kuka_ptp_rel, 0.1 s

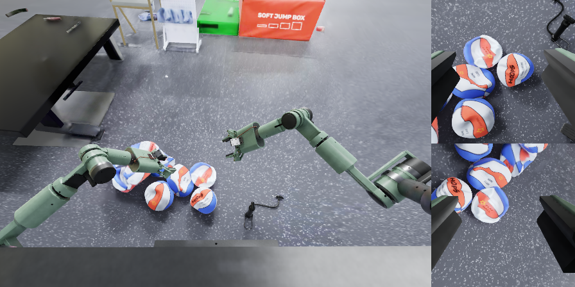R joints 133 -82 -115 -65 53 66 -78, 615 -47 586, 23 55 -80, 89 20 40, 59. L joints 76 86 -62 -101 -20 67 8, 538 195 584, 37 -45 -81, -81 -59 -4, 60. Torso joints 459. Base. Camera 107 2 1326, 59 0 -81, 0 -100 0

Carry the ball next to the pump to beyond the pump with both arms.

R: PTP_REL {A1 0.58, A2 -0.37, A3 -0.50, A4 0.94, A5 0.47, A6 0.20, A7 -1.72}
R: GRIP(58.6)
L: PTP_REL {A1 -0.16, A2 0.00, A3 0.43, A4 -0.08, A5 -0.03, A6 0.35, A7 0.31}
L: GRIP(59.2)
